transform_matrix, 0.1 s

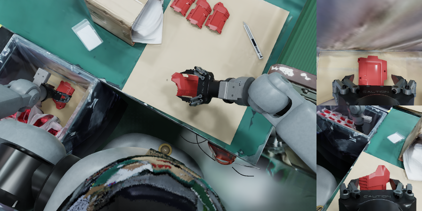R 334 45 122, -5 72 -69, 93 30 24, 71. L 174 511 -231, 26 -2 -97, -6 -100 0, 88. Camera 112 18 993, 15 7 -99, 42 -91 0
right matrix: -0.375 0.926 -0.053 0.334 0.630 0.296 0.718 0.045 0.680 0.236 -0.694 0.122; gripper: 0.071
left matrix: 0.965 -0.058 0.255 0.174 -0.055 -0.998 -0.019 0.511 0.256 0.005 -0.967 -0.231; gripper: 0.088

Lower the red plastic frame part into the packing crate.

right matrix: -0.246 0.968 -0.044 0.329 0.582 0.184 0.792 0.062 0.775 0.169 -0.609 0.132; gripper: 0.031
left matrix: 0.964 -0.058 0.258 0.175 -0.055 -0.998 -0.019 0.511 0.259 0.004 -0.966 -0.202
